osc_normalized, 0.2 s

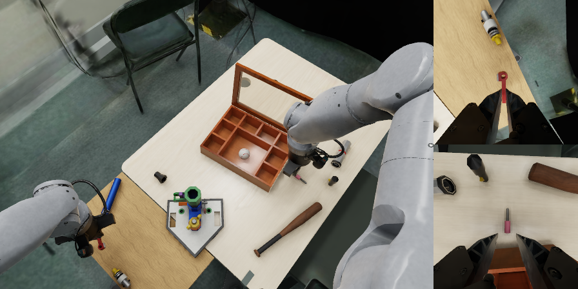R 299 -416 38, -12 -4 -99, -38 93 1, 31. L 398 185 62, -1 1 -100, 12 99 1, 6. Camera 91 -19 902, 41 -23 -88, -48 -88 0

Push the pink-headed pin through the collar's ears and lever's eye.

[-0.007, 0.001, -0.044, 0.000, 0.000, 0.000, 0.19, 0.000, 0.000, 0.000, 0.000, 0.000, 0.000, 1.00]
